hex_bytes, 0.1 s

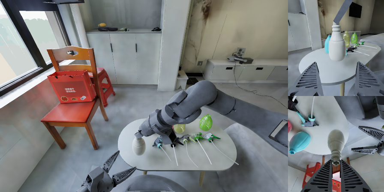R -32 511 376, -45 82 34, -60 0 -80, 24. L -100 644 302, 63 26 74, 76 0 -65, 119. Base. Camera 734, 0 59 81, 100 1 0

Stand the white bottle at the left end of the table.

8268418A37E77F47E6FFF80080080080080080002C800800800
